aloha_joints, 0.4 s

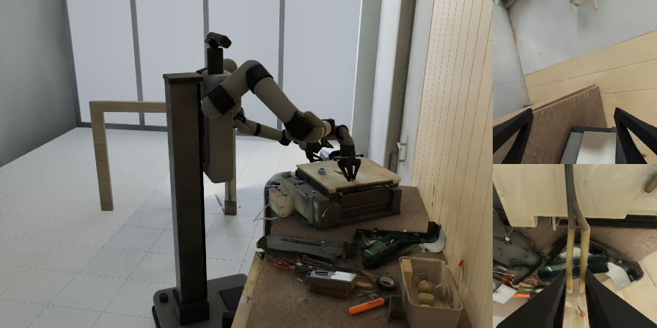R joints -37 47 -54 -109 -50 43 -87, 510 -218 207, 6 -25 -97, 99 11 4, 19. L joints -14 22 -14 -67 92 2 4, 674 266 138, 91 -5 -42, 35 -45 82, 88. Torso joints 601. Base. Camera -484 -1721 906, 33 88 -34, 94 -35 0
[-0.249, 0.377, -0.245, -1.161, 1.606, 0.043, 0.072, 0.98, -0.652, 0.815, -0.942, -1.900, -0.869, 0.742, -1.522, 0.21, 0.601, 0.000, 0.000, 0.000]

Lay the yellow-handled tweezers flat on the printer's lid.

[-0.249, 0.377, -0.245, -1.161, 1.606, 0.043, 0.072, 0.98, -0.782, 0.448, -1.114, -1.648, -0.886, 0.945, -1.581, 0.00, 0.601, 0.000, 0.000, 0.000]
